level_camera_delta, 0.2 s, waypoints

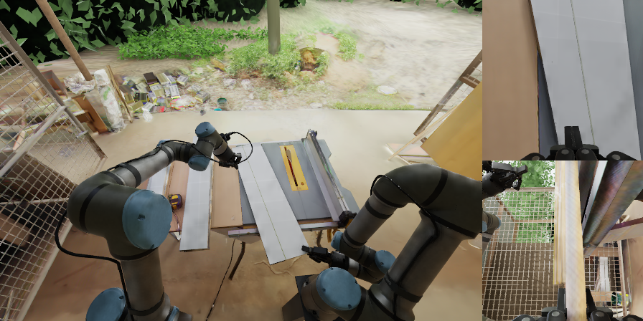R 260 961 300, -93 0 37, 0 100 0, 16. L -45 818 670, 39 91 13, 91 -40 8, 1. Camera 970, -2 75 66, 100 2 0

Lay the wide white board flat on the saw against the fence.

R500500499500500500484 L500500500500500500499
